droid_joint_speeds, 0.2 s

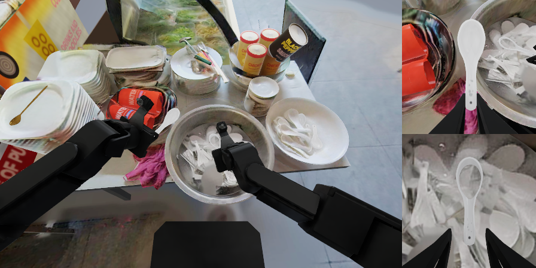R joints -15 18 59 -97 -23 -39 65, 459 -46 71, 39 14 -91, 33 -94 0, 44. L joints 12 -44 -41 116 40 12 -55, 477 168 188, 50 -35 -79, -58 -82 0, 14. Torso joints 0. Base. Camera 220 28 638, 50 0 -87, 0 -100 -1

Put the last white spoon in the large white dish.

[0.00, 0.00, 0.00, 0.00, 0.00, 0.00, 0.00, 1.00, 0.00, 0.00, 0.00, 0.00, 0.00, 0.00, 0.00, 1.00, 0.000, 0.000, 0.000, 0.00]
